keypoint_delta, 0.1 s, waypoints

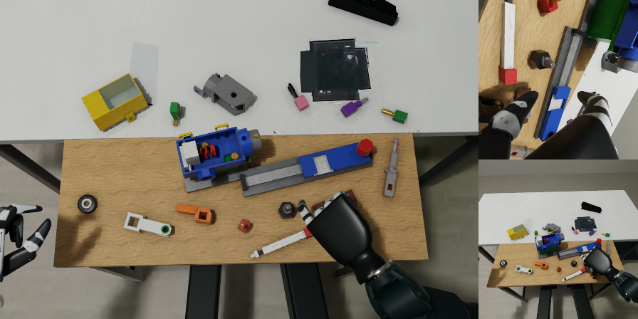R 126 896 171, -32 78 53, -45 -62 64, 44, tips 9 65 189, 25 126 188, 7 87 132, -14 98 127, -34 112 121. L -310 789 149, 83 0 56, -46 -55 70, 16, tips 11 105 180, 1 132 194, 15 94 146, 37 102 140, 57 114 131. Camera 1017, 0 96 29, 100 0 0

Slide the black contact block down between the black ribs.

R533504500497509480499506498t500501500i500500500 L500499501497499502501504496t500501499i500499500
